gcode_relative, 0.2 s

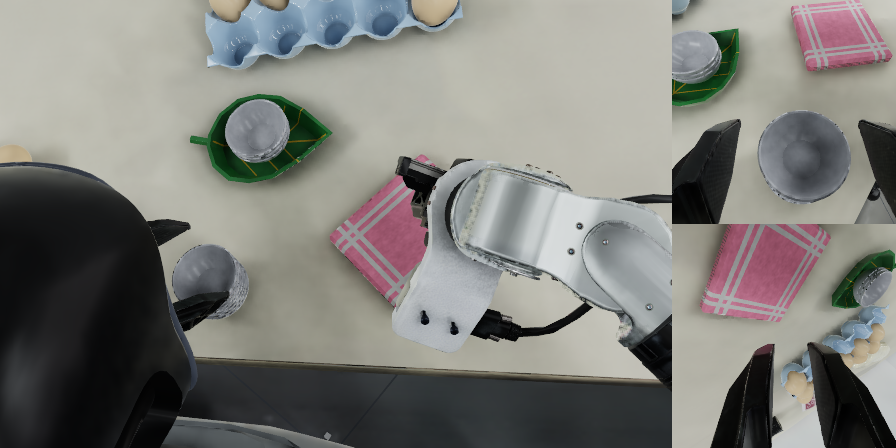R 251 -84 107, 40 42 -81, 15 85 51, 19. L 212 113 70, 54 -68 -50, -78 -62 0, 68. Camera -17 -195 727, 36 27 -89, 12 -96 -24

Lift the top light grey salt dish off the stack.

T1 G91 G1 X0.0 Y0.0 Z0.0 A0.0 B0.0 C0.0 S19.6
T2 G91 G1 X-0.1 Y-0.2 Z0.4 A0.0 B0.0 C0.0 S67.9
